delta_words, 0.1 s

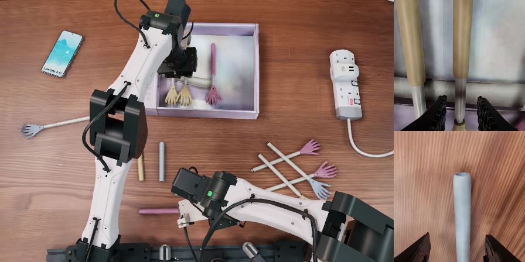R 51 879 73, 4 100 -2, -25 3 97, 42. L -39 869 440, 20 98 3, 98 -20 -2, 24. Camera 906, -1 95 30, 100 1 0

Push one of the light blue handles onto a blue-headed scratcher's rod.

R right 3 down 18 near 1 tipaway 0 close 1 L left 14 up 49 near 24 cw 1 close 1
